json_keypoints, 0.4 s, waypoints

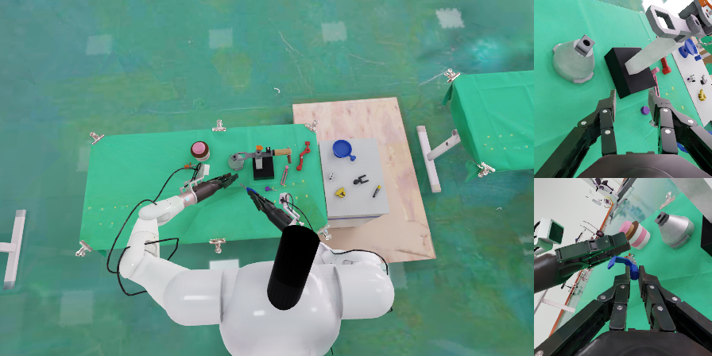R 388 87 148, 71 68 -18, 29 -51 -81, 12. L 472 171 145, 53 -65 -54, -31 -74 59, 41. Camera 55 30 1415, 30 -1 -95, -3 -100 0
{"right": {"points": [302.0, 5.4, 169.4, 383.0, 94.9, 160.8, 392.1, 78.7, 135.4]}, "left": {"points": [408.4, 249.7, 210.0, 462.6, 148.7, 163.3, 481.7, 194.0, 127.3]}}

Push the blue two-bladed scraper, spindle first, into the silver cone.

{"right": {"points": [301.9, 5.4, 169.3, 384.5, 92.0, 156.1, 390.3, 81.7, 140.0]}, "left": {"points": [480.2, 255.3, 211.7, 521.5, 169.3, 133.3, 552.2, 216.8, 119.1]}}
